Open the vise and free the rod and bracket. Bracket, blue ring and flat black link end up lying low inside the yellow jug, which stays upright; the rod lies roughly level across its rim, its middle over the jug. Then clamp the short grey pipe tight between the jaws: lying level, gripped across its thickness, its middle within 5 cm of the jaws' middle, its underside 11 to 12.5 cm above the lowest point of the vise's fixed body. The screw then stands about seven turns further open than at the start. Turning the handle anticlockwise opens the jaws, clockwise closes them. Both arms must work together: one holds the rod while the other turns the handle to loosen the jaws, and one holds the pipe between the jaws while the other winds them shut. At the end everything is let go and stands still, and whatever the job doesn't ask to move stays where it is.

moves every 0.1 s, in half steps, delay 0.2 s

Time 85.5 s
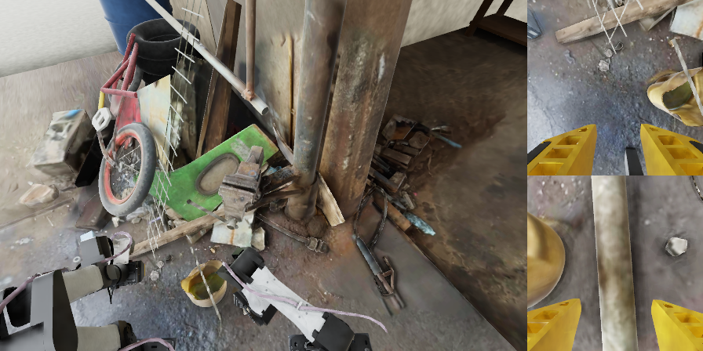C551 R484785330476581553597519514058 L399713324495591541599500512036

R498494523507498496500
R496500519
R493504519
R499512513
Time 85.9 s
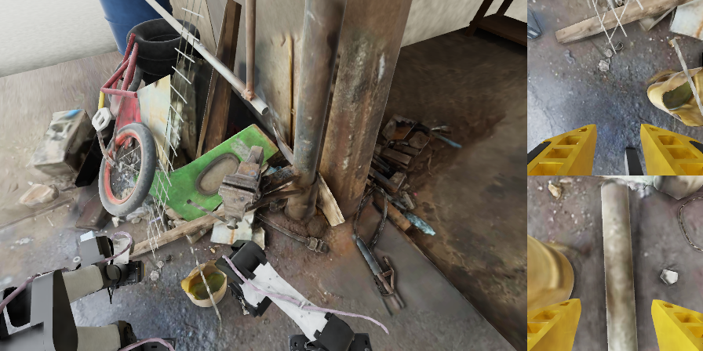C551 R483780336480579557598514515058 L399713324495591541599500512036

R501510509
R499504510
R498496511
R496494512
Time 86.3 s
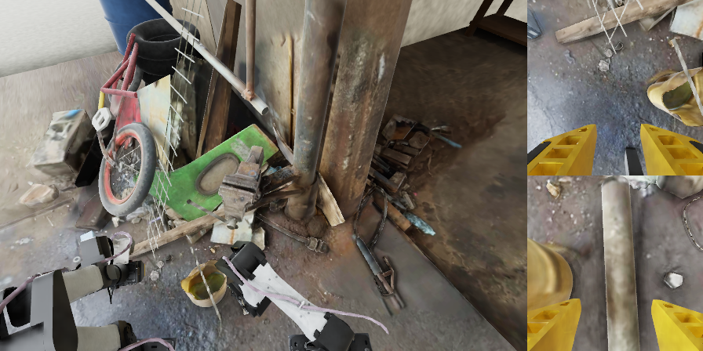C551 R482782337480579558598514515058 L399713324495591541599500512036

R498494511
R498494511
R498494511
R498494511
R498494511
R497494509
R497496507
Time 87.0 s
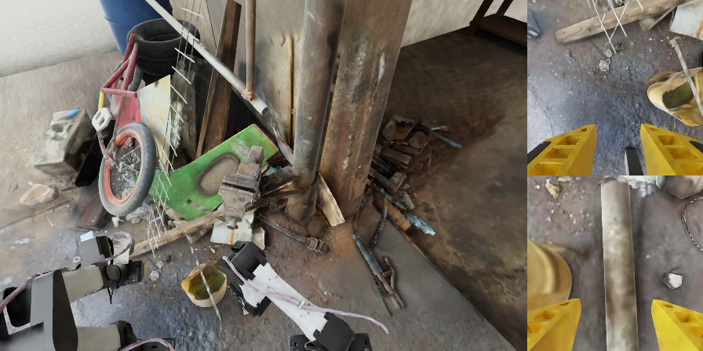C551 R482782337480579558598513516058 L399713324495591541599500512036

R495496503
R495498503
R497498502
R497498502
